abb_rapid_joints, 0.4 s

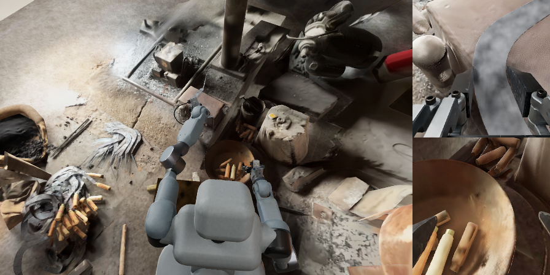R joints -70 70 19 100 20 -33 6, 534 -218 218, 80 10 -60, 14 -99 2, 101. L joints -5 -87 21 -23 -80 20 -41, 871 197 347, 70 23 -67, 42 -90 13, 35. Camera -121 39 1639, 50 3 -87, 8 -100 1
T_ROB_R: MoveAbsJ [-69.9,69.6,18.7,99.9,20.3,-33.3,6.2], vmax, fine, tool0;
T_ROB_R: g_MoveTo 101.4;
T_ROB_L: MoveAbsJ [-4.6,-86.5,20.7,-22.9,-79.6,20.2,-40.6], vmax, fine, tool0;
T_ROB_L: g_MoveTo 35.4;

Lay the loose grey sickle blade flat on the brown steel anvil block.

T_ROB_R: MoveAbsJ [-70.0,73.2,16.9,99.2,19.2,-34.7,10.0], vmax, fine, tool0;
T_ROB_R: g_MoveTo 52.9;
T_ROB_L: MoveAbsJ [-4.8,-86.7,20.8,-22.3,-79.7,20.4,-40.5], vmax, fine, tool0;
T_ROB_L: g_MoveTo 54.4;
